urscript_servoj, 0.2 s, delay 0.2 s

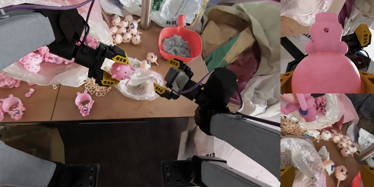R joints -7 77 17 45 -54 -47, 315 -118 154, 66 74 -16, 67 -48 56, 76. L joints -10 102 80 -66 59 -34, 301 22 193, -12 -85 -51, 45 -51 74, 62. Camera 56 -17 547, 43 -5 -90, -4 -100 4
servoj([-0.1188, 1.3526, 0.2945, 0.7886, -0.9416, -0.8280]) # right
rq_move(47) # right
servoj([-0.1684, 1.7718, 1.3922, -1.1478, 1.0322, -0.5891]) # left
rq_move(85) # left

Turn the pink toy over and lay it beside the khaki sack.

servoj([-0.0873, 1.5327, 0.3156, 1.1044, -1.0587, -0.8639]) # right
rq_move(48) # right
servoj([-0.2217, 1.8103, 1.3675, -0.9848, 1.1992, -0.8092]) # left
rq_move(103) # left
